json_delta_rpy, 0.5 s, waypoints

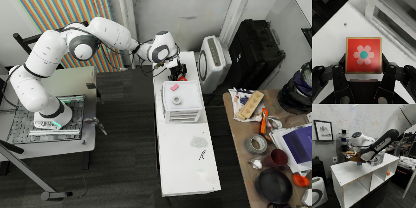R 752 167 332, 33 -37 -87, -74 -67 0, 58. Camera 559 -516 1403, 2 45 -89, 100 -6 -1

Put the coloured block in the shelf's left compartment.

{"arm": {"position": {"x": -16.2, "y": 10.5, "z": 25.2}, "rotation": {"roll": 0.2, "pitch": 0.0, "yaw": -0.2}, "grip": 0.20}}
